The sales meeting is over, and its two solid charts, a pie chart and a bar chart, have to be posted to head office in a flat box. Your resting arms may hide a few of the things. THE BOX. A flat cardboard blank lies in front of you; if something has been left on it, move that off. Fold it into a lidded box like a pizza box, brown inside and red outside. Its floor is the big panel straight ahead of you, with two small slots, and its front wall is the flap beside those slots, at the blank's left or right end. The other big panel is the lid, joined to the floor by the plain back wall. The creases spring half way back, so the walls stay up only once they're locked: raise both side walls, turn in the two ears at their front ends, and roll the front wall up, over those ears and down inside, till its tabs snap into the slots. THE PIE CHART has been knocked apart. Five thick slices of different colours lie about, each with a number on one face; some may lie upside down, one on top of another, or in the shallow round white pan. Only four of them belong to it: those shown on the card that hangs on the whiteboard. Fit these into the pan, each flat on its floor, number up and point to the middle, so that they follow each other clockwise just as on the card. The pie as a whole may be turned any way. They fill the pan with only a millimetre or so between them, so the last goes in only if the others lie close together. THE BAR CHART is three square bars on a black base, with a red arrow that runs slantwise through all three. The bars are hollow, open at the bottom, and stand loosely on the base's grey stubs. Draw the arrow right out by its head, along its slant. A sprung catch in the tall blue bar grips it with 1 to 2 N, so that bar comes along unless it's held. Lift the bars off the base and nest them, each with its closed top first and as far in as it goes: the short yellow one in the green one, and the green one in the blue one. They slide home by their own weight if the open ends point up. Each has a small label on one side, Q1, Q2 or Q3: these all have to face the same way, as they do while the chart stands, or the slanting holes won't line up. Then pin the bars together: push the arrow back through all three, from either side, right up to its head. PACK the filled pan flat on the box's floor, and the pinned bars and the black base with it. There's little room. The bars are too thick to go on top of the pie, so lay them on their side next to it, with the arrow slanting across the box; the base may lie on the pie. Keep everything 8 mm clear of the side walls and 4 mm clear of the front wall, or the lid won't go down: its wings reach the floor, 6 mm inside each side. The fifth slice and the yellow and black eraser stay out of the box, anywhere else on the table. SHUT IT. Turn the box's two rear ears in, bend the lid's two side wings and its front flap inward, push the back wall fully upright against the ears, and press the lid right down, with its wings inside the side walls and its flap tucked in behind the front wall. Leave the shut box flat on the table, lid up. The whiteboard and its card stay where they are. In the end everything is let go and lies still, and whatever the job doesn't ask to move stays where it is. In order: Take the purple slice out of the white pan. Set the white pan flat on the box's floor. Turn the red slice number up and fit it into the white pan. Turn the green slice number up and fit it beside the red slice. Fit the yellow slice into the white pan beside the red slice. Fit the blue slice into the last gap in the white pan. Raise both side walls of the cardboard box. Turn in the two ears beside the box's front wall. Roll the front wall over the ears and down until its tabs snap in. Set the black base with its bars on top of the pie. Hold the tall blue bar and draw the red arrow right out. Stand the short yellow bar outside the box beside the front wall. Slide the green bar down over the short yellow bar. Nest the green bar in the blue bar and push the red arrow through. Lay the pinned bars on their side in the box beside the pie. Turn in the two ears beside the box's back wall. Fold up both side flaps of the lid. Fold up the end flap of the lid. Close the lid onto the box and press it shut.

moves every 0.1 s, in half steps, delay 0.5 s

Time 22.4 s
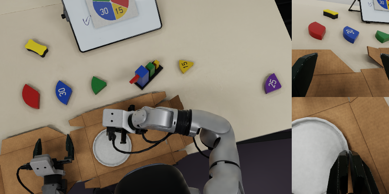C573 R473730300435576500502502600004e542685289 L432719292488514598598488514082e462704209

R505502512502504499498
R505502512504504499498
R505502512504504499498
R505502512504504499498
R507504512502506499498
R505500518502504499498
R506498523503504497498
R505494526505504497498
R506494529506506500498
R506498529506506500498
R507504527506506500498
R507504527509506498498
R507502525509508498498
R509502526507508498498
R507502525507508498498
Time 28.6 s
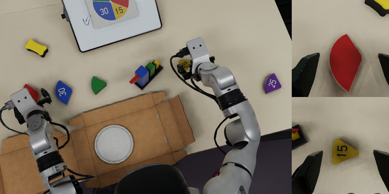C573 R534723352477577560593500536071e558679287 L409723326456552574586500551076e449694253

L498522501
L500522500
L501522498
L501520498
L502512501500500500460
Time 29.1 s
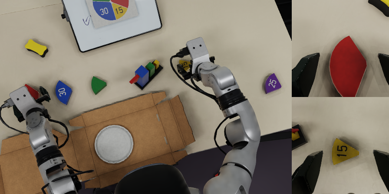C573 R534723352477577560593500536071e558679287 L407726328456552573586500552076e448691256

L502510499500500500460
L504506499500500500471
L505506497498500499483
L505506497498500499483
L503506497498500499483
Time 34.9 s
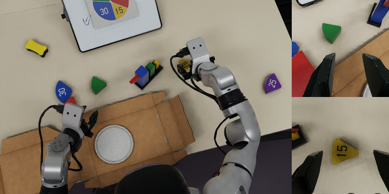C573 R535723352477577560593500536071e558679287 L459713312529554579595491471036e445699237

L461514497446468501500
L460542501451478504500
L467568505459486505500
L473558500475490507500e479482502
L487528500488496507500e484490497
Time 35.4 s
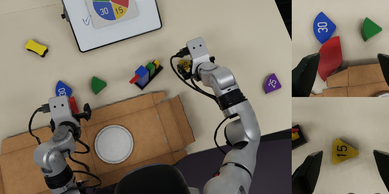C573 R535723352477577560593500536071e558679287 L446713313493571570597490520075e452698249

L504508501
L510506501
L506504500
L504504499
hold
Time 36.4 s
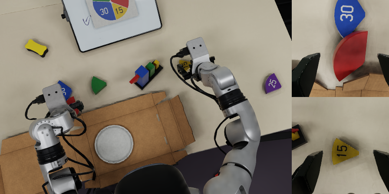C573 R535723352477577560593500536071e558679287 L439721314482587545593501536075e449690257

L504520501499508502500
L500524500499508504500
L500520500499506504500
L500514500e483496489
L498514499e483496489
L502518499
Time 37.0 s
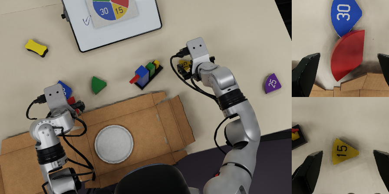C573 R535723352477577560593500536071e558679287 L440722314484588546594500534075e448690257

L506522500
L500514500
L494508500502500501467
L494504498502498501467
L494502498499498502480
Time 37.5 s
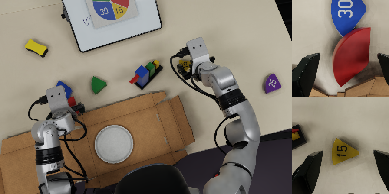C573 R535723352477577560593500536071e558679287 L439726314483587546595502531075e445690255

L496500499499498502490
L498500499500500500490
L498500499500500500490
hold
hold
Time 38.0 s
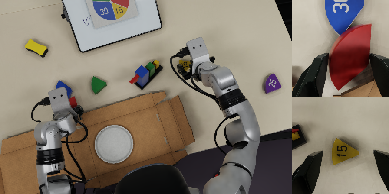C573 R535723352477577560593500536071e558679287 L440728314485587546595500530052e445690254

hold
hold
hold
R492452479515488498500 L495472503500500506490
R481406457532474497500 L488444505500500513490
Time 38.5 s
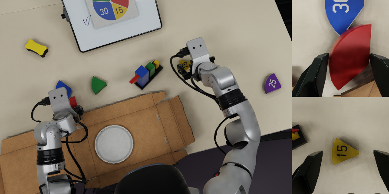C573 R535723352477577560593500536071e559679286 L440728314485587546595501530052e445690254

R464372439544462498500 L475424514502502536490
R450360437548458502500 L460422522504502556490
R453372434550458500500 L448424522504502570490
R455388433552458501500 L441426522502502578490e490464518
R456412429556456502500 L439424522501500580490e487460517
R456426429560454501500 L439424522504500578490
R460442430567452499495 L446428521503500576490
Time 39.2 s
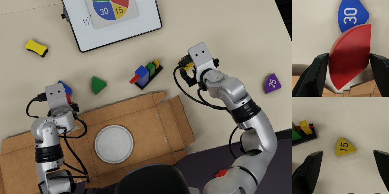C573 R534709345471567569587489548071e569679280 L436720315472585546594514531052e445688257

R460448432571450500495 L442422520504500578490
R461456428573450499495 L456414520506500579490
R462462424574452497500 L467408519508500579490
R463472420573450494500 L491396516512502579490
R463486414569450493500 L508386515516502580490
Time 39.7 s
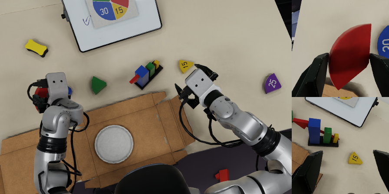C573 R526694329448542574568468566070e580676265 L424704319433557548573561530052e444681261

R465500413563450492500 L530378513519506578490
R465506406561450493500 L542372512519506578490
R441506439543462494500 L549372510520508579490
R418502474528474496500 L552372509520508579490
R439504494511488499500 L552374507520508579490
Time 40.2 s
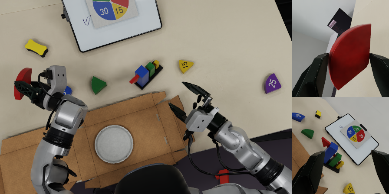C573 R518686313423506563545434561065e583681248 L417686323414510550530590533052e444676264

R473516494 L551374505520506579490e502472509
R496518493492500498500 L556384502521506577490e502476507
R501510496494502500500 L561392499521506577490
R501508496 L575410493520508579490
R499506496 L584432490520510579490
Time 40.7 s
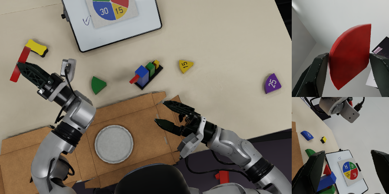C573 R506683302408489536527412540065e580688249 L427661326427457554481588544052e446672267

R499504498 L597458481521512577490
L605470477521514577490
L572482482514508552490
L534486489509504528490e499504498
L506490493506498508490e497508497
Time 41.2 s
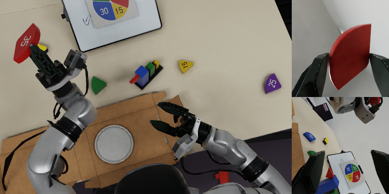C573 R504685301407490536525412541065e578689250 L441640327466420549443559558052e446666268

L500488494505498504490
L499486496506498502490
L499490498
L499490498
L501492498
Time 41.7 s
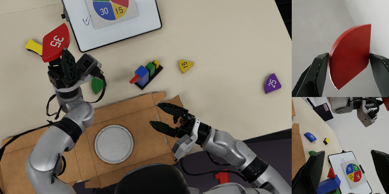C573 R504685301407490536526413542065e578689250 L456637324503410543432530567052e446665268

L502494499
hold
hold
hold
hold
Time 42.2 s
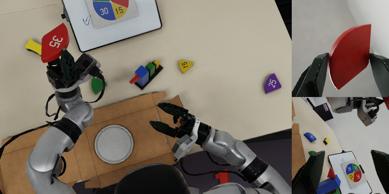C573 R504685301407490536526413542065e578689250 L456636324504409542431528567052e446666268

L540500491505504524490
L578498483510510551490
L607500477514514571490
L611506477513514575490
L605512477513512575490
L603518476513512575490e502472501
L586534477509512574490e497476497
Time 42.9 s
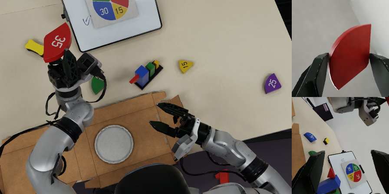C573 R504685301407490536526413542065e578689250 L460635323511408539431521569052e447665268

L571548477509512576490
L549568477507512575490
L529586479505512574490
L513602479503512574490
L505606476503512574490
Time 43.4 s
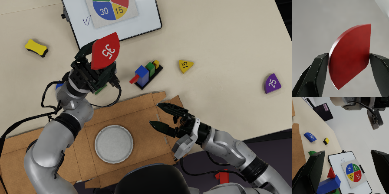C573 R504685301407490536526413542065e578689250 L484635317562425523441475577052e448658270

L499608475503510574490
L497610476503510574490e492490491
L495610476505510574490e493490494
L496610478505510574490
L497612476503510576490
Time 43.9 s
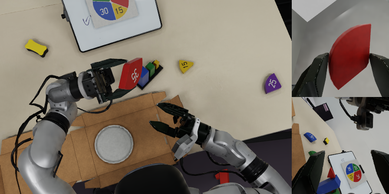C573 R504685301407490536526413542065e578689250 L494651310595470508475445580052e447653269

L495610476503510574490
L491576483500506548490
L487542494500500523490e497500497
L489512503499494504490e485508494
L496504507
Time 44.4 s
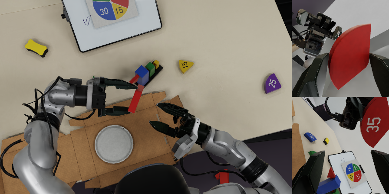C573 R504685301407490536526413542065e578689250 L495673303597526497519439577052e447650268

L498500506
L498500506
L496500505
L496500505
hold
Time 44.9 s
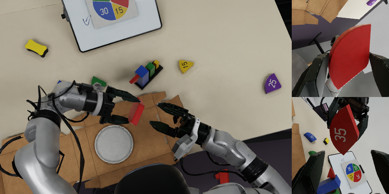C573 R504685301407490536526413542065e578689250 L494685300585552492539446574052e449646268

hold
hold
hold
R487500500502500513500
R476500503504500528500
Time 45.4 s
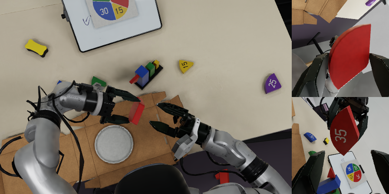C573 R504685301407490536526413542065e578690250 L494685301586551493538446575052e449646268

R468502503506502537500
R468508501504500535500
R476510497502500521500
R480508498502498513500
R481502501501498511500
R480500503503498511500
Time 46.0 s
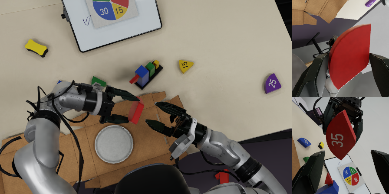C573 R501684302410478537537416540065e575694250 L494685301586551494537446575052e449646268

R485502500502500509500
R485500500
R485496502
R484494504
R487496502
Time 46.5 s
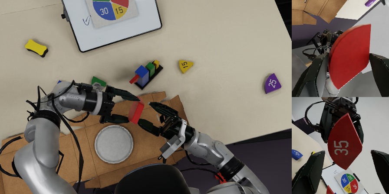C573 R497684302415463537551422538065e567700251 L494685301586551494537446575052e449646268

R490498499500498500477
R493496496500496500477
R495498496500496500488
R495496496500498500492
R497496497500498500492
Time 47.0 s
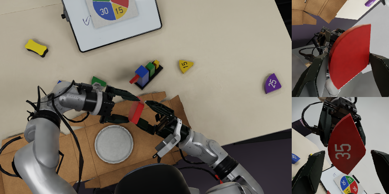C573 R494684303416460538553424537065e565702252 L494685301586551494537446575052e449646268

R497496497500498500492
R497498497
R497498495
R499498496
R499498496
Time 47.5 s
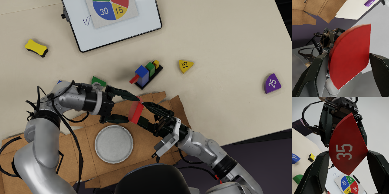C573 R494684303416461538553423537051e564702253 L494685301586550494537446575052e449646268

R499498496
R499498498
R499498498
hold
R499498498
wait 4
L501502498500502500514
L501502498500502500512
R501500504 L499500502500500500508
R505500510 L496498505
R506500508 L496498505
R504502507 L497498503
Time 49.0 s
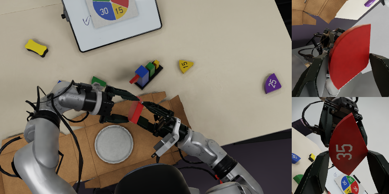C573 R493684303416461537552423537051e564702253 L494685301586551494537446575054e449646268

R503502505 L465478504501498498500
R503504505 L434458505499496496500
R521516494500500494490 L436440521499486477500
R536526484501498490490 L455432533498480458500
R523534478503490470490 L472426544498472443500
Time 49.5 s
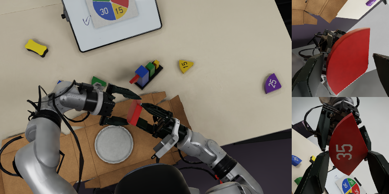C573 R493683302416460536552423538051e564702253 L494685301586551493538446575063e449647268

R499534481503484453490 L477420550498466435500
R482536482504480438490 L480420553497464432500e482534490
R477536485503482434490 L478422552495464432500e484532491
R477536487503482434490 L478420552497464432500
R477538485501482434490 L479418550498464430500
